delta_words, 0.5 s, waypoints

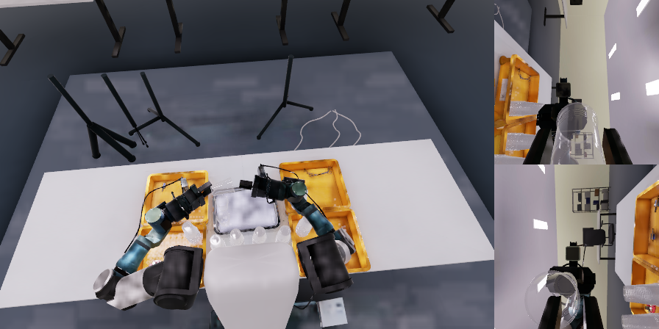R -46 1018 520, -98 -9 16, -9 100 -3, 20. L -186 986 489, 78 1 62, 1 -100 0, 45. Camera 1334, -2 85 52, 100 2 0

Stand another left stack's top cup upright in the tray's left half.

R left 10 up 7 near 4 tipaway 0 open 1 L right 10 up 9 away 4 tipaway 0 close 2
